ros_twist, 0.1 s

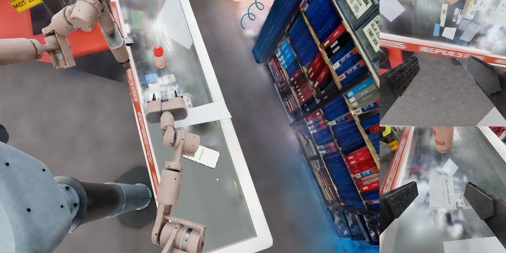R 501 188 39, 29 66 -69, 91 -41 -1, 81. L 438 390 114, 0 1 -100, -14 -99 -1, 82. Camera 373 -194 993, 14 21 -97, 83 -55 0

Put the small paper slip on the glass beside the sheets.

right_twist: {linear: {x: -0.063, y: -0.128, z: 0.128}, angular: {x: 0.00, y: 0.03, z: -0.03}}
right_gripper: {position: 0.082}
left_twist: {linear: {x: 0.000, y: 0.000, z: 0.000}, angular: {x: 0.00, y: 0.00, z: 0.00}}
left_gripper: {position: 0.082}
